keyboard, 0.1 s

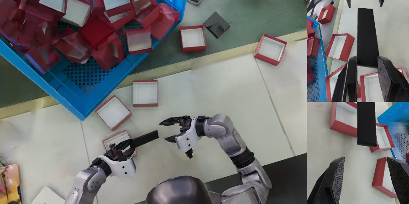R 38 857 145, -87 49 1, -31 -57 76, 50. L -64 849 102, 61 49 62, 29 60 -75, 21. Camera 964, 0 96 27, 100 0 0

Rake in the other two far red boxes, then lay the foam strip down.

R> x1 L> x21
